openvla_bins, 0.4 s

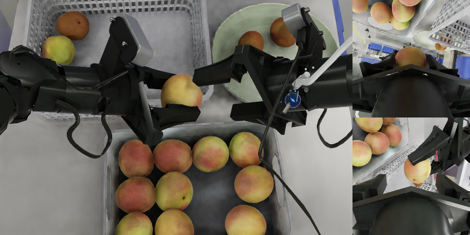R 61 -29 637, -79 7 61, -57 -47 -67, 79. L 5 -27 664, 85 4 53, -36 -70 62, 50. Camera 726, -2 -47 -88

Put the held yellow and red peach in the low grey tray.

128 128 128 129 128 128 240 128 127 128 128 127 127 138
